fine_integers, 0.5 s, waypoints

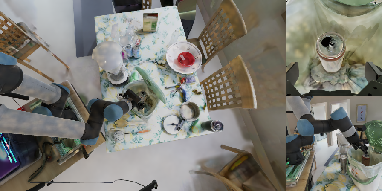R 523 -217 241, 56 12 -82, 22 -97 0, 85. Camera 449 -372 1013, 14 19 -97, 81 -58 1
52255,-21720,24075,-29205,-3322,-9141,8493

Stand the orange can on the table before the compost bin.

57269,-20285,16730,-29317,-2942,-9174,8493
